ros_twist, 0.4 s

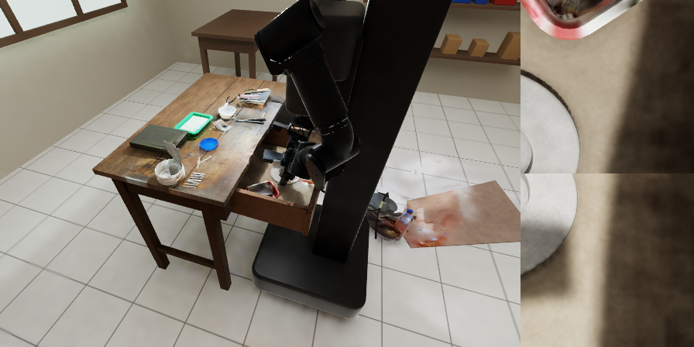R 65 -114 -157, 28 30 -91, 12 -95 -28, 45. L 49 14 -158, 34 -22 -91, 12 -95 28, 44. Camera -142 873 687, 24 -70 -68, -95 -32 -1

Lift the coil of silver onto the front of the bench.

right_twist: {linear: {x: -0.003, y: 0.027, z: 0.002}, angular: {x: 0.00, y: 0.00, z: 0.00}}
right_gripper: {position: 0.045}
left_twist: {linear: {x: 0.003, y: -0.024, z: 0.002}, angular: {x: 0.00, y: 0.00, z: 0.00}}
left_gripper: {position: 0.045}
